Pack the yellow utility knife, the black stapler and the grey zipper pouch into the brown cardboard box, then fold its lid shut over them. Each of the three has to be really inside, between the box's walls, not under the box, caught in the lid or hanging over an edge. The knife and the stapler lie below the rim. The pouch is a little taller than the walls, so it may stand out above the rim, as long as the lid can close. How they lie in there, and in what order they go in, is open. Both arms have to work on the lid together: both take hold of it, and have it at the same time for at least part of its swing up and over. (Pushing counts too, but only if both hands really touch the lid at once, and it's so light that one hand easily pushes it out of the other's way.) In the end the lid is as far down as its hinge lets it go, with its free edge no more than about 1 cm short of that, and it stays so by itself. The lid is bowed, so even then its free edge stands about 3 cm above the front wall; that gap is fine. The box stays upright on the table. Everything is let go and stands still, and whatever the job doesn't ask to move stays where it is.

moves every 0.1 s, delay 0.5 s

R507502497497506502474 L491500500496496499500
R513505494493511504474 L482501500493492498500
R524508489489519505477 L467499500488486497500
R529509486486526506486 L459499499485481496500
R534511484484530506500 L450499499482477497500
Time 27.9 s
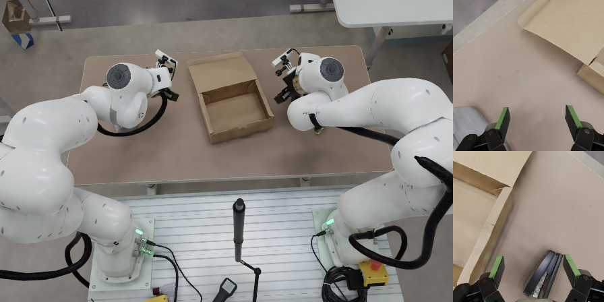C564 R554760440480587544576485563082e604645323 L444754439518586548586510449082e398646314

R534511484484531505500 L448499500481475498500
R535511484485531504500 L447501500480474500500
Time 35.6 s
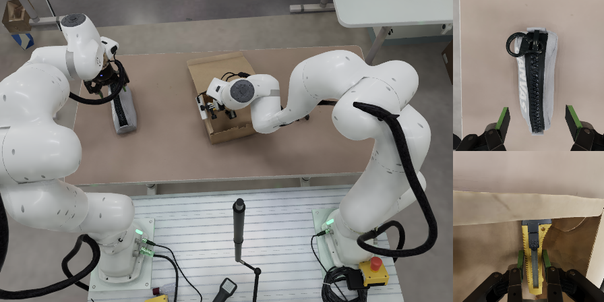C564 R495778441482587547468450581025e581657358 L395755438500600500595499531082e398646326

hold
hold
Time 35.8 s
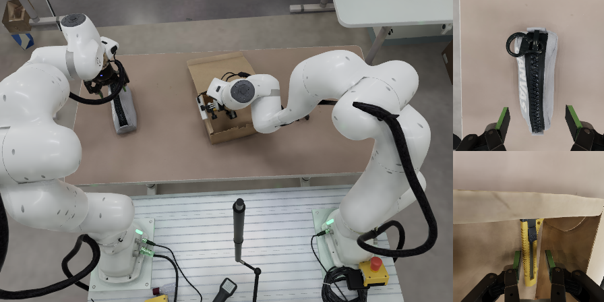C564 R495778441482586547468450580035e581657358 L395755438500600500595499531082e398646326

R501490498
R501479495
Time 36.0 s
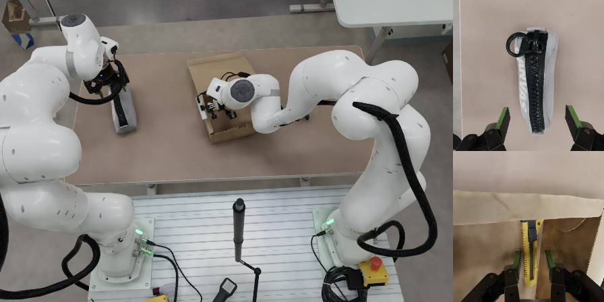C564 R495779441482587546468450580035e581657358 L395755438500600500595499531082e398646326

R504462491
R505454488
R506453489497506502500
R505457491494511504500
R514471494488521507531
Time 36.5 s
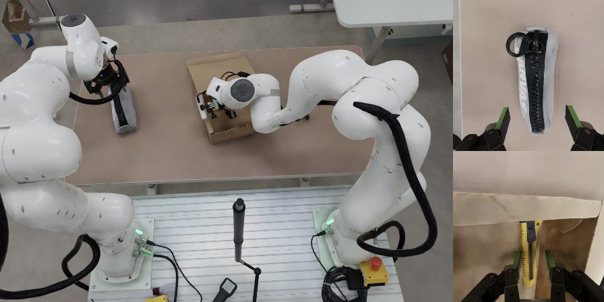C564 R495777441482587546468450580035e582656357 L395755438500600500595499531082e398646326

R524481497484529510531
R542493498484532510528
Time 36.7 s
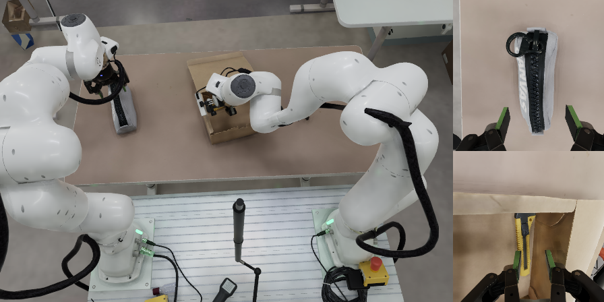C564 R495768439482586547468450580035e585653352 L395755438500600500595499531082e398646326

R553498497486532509519
R563505496488528506511
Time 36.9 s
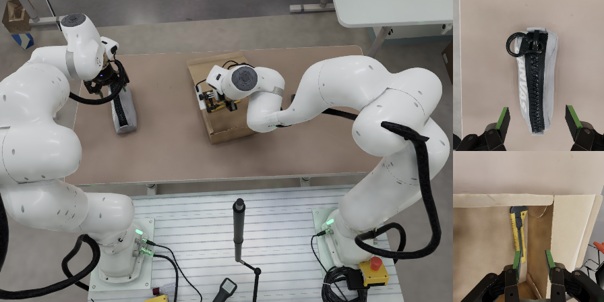C564 R496758437482587546474451583035e588650345 L395755438500600500595499531082e398646326

R562508496489525505500
R562513497491522504500
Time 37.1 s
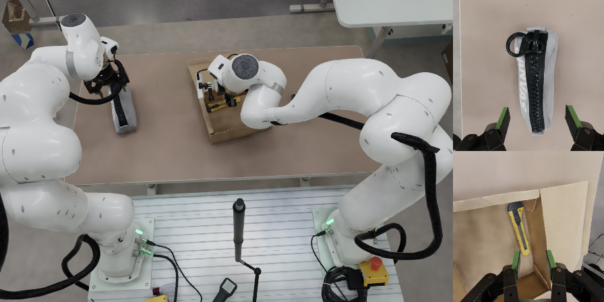C564 R500753437485590540493458591042e590648340 L395755438500600500595499531082e398646326

R561514497492520503500
R561516496492522503500
